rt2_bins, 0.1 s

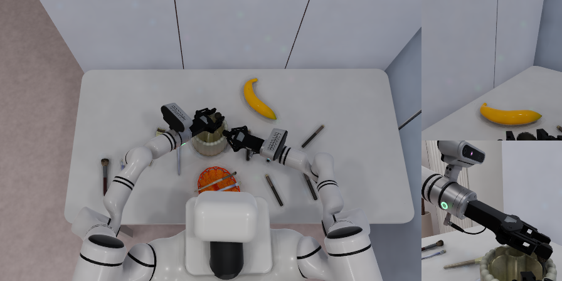R 416 -32 126, 48 84 -24, 87 -49 0, 0. L 471 -7 148, 57 -71 -42, -75 -65 8, 35. Camera -35 30 1269, 35 -1 -94, -3 -100 0

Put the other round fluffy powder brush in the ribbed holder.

0 128 128 128 128 128 128 255 123 134 131 128 128 128 110
